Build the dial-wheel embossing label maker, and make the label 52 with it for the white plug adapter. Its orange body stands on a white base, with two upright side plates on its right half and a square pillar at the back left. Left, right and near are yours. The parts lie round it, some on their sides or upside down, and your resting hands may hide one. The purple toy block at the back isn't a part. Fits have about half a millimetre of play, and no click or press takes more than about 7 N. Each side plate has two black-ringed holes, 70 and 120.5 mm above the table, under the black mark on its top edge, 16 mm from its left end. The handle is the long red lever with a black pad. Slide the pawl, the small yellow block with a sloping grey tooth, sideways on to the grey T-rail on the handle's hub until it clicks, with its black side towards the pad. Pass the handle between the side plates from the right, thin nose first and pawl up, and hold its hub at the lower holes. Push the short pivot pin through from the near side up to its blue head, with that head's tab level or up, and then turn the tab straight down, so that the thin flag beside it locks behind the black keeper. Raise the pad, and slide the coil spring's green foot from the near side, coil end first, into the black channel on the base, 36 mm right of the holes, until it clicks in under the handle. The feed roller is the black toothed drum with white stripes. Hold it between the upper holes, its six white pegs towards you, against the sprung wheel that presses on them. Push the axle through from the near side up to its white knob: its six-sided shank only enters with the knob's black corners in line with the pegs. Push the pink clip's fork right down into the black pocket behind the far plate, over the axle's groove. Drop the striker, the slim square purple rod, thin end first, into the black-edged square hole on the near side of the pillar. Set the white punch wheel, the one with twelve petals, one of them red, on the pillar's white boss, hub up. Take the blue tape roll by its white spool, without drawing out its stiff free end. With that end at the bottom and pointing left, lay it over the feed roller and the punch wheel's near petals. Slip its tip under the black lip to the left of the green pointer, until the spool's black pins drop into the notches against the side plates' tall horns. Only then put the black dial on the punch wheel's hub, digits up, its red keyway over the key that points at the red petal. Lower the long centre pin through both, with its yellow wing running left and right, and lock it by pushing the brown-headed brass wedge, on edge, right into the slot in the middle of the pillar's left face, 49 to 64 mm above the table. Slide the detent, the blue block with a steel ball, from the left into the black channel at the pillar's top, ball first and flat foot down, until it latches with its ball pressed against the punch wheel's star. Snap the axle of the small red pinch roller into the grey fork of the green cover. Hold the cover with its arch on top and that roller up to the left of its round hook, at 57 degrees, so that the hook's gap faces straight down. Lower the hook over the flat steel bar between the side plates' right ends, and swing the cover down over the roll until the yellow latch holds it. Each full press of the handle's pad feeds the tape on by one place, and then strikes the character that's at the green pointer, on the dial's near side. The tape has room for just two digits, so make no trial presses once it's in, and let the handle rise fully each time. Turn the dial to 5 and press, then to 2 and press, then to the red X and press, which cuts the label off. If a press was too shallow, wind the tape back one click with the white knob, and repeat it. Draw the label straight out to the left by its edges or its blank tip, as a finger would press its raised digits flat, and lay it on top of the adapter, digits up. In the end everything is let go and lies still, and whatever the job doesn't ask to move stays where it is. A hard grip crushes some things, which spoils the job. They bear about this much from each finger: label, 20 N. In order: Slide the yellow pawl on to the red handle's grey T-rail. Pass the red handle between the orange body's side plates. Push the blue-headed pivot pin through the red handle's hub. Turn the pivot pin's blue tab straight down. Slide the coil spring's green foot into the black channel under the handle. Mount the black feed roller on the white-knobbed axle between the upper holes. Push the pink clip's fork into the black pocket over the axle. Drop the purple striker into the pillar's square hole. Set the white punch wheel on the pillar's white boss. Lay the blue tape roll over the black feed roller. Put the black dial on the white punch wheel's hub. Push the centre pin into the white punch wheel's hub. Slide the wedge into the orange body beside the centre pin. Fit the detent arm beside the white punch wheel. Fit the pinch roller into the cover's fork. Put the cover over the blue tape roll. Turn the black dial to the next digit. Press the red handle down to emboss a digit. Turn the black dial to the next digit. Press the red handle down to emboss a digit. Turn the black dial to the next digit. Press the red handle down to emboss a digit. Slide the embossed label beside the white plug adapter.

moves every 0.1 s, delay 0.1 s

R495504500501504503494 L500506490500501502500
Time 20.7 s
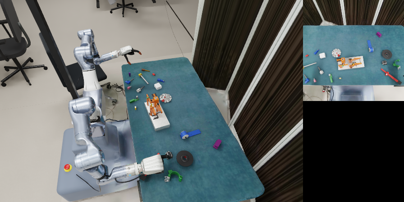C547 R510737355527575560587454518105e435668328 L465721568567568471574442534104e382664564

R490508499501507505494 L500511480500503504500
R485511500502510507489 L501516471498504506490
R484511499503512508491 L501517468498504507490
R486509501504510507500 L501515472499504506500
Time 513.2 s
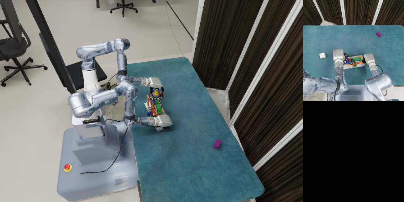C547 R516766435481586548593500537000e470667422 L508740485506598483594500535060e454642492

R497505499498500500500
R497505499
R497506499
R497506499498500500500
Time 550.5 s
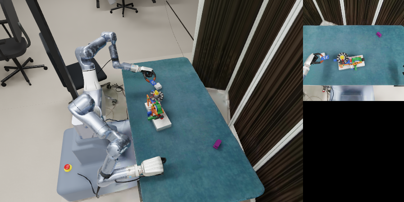C547 R509743354526575560587455519044e462681348 L500749532539543419590502544033e424668557

L511520525
L511519523500499501500
L512521522504499502500
L512523523508499503500
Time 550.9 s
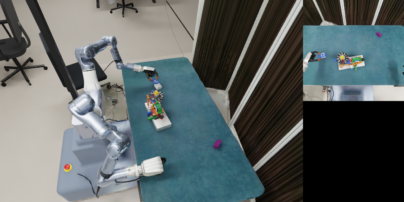C547 R509743354526575560587455519044e462681348 L504756542540543419589502546033e424674557

L512520521508498503500
L507511511504499502500
L505512506503500502500
L505515507504500502500
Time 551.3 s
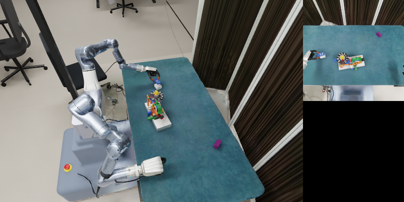C547 R509743354526575560587455519044e462681348 L508763550540552425588501547033e425679554

L504515507503499502500
L503512506502499501500
L503509504502500501500
L501508501
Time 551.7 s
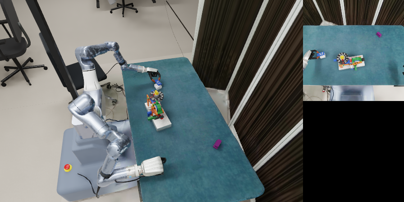C547 R509743354526575560587455519044e462681348 L510768552540556427588501548033e426682552

L500508499
L500508499
L500508500
L499508500
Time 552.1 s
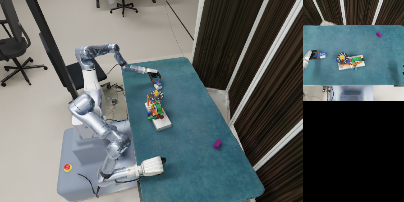C547 R509743354526575560587455519044e462681348 L510771553539556427588501548033e426686551

L499507499
L499504499
hold
hold
